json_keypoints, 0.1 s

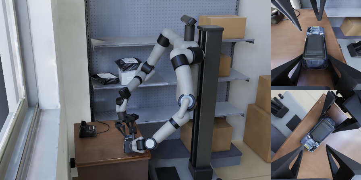R 366 110 69, -26 23 -94, 69 73 -1, 66. L 346 194 15, 4 -84 -53, -100 -5 1, 67. Camera 494 1736 935, -10 -93 -34, -99 11 0
{"right": {"points": [397.6, 82.7, 181.2, 337.0, 79.0, 69.2, 395.7, 141.4, 68.1]}, "left": {"points": [341.3, 295.2, 79.0, 302.5, 191.5, 15.3, 389.7, 196.3, 14.3]}}

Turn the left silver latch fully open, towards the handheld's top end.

{"right": {"points": [392.0, 80.9, 177.5, 330.6, 78.5, 65.8, 389.3, 141.6, 65.5]}, "left": {"points": [339.9, 295.2, 76.4, 321.5, 192.7, 12.4, 367.5, 195.3, 11.6]}}
